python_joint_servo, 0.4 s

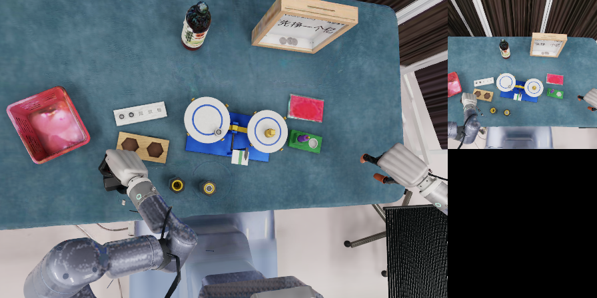R joints 49 -55 -39 -76 -98 82 17, 324 -376 150, -18 18 -97, 72 70 0, 49, tips -15 90 130, -26 137 140, -29 76 89, -43 78 74, -58 79 61. L joints -53 -88 -18 -108 -19 87 91, 312 314 42, -40 20 -89, 91 15 -38, 41, tips 7 91 125, 26 126 144, 23 80 76, 40 82 68, 57 81 60. Camera 350 246 894, 5 -25 -97, -3 -97 25
right.servo_j([0.849, -0.959, -0.687, -1.319, -1.713, 1.438, 0.295])
right.gripper.move(0.049)
right.move_thumb(-0.015, 0.090, 0.130)
right.move_index(-0.026, 0.137, 0.140)
right.move_middle(-0.029, 0.076, 0.089)
right.move_ring(-0.043, 0.078, 0.074)
right.move_little(-0.058, 0.079, 0.061)
left.servo_j([-0.928, -1.534, -0.314, -1.886, -0.336, 1.526, 1.584])
left.gripper.move(0.041)
left.move_thumb(0.007, 0.091, 0.125)
left.move_index(0.026, 0.126, 0.144)
left.move_middle(0.023, 0.080, 0.076)
left.move_ring(0.040, 0.082, 0.068)
left.move_little(0.057, 0.081, 0.060)

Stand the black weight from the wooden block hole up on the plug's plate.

right.gripper.move(0.053)
right.move_thumb(-0.015, 0.090, 0.129)
right.move_index(-0.026, 0.136, 0.140)
left.servo_j([-0.925, -1.500, -0.335, -1.907, -0.348, 1.489, 1.590])
left.gripper.move(0.000)
